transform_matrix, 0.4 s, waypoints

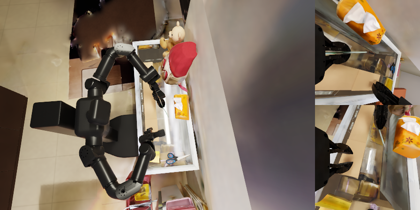R 362 -94 48, 15 29 -95, 20 -94 -26, 31. L 472 124 37, 25 -54 -80, -90 -43 1, 8. Camera 399 -257 1356, 2 29 -96, 100 -9 0
right matrix: 0.968 0.204 0.147 0.362 0.154 -0.944 0.291 -0.094 0.199 -0.259 -0.945 0.048; gripper: 0.031
left matrix: 0.345 -0.904 0.253 0.472 -0.722 -0.428 -0.544 0.124 0.600 0.005 -0.800 0.037; gripper: 0.008

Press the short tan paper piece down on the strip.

right matrix: 0.968 0.205 0.148 0.362 0.155 -0.944 0.292 -0.094 0.199 -0.259 -0.945 0.048; gripper: 0.032
left matrix: 0.344 -0.903 0.255 0.472 -0.723 -0.429 -0.542 0.125 0.599 0.002 -0.801 0.030; gripper: 0.000
